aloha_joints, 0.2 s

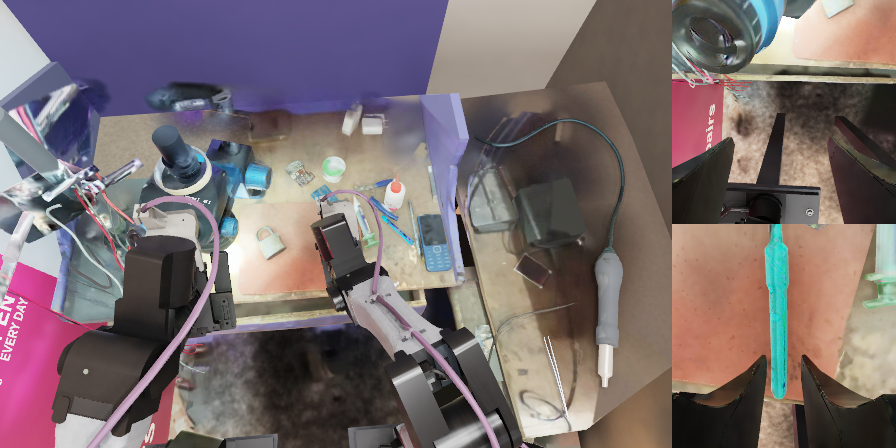R joints 20 91 43 -8 8 10, 326 -71 22, 56 6 -82, 13 -99 1, 25. L joints -16 59 72 -67 -12 -13, 221 142 246, 61 5 -79, 4 -100 -3, 70. Camera 39 -48 884, 41 -2 -91, -8 -100 -1
[-0.272, 1.026, 1.256, -1.175, -0.211, -0.234, 0.81, 0.355, 1.596, 0.758, -0.145, 0.139, 0.183, 0.29]

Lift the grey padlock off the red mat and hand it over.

[-0.440, 1.007, 1.123, -1.069, -0.420, -0.446, 0.81, 0.354, 1.515, 0.857, -0.234, 0.136, 0.177, 0.29]
